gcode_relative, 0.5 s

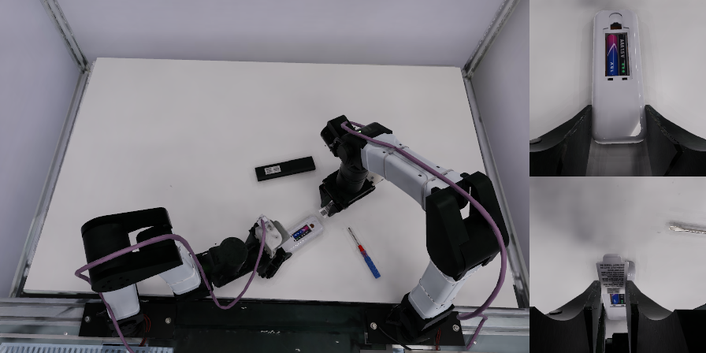R 255 -135 61, 2 0 -100, -83 -56 -2, 24. L 171 -23 18, 54 -78 -32, -82 -57 -1, 46. Camera -163 6 945, 49 1 -87, 2 -100 0

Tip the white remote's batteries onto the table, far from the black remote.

T1 G91 G1 X12.2 Y-20.7 Z-1.7 A-0.1 B0.0 C0.2 S11.8
T2 G91 G1 X4.2 Y-4.0 Z33.4 A-4.3 B-2.0 C0.5 S30.6
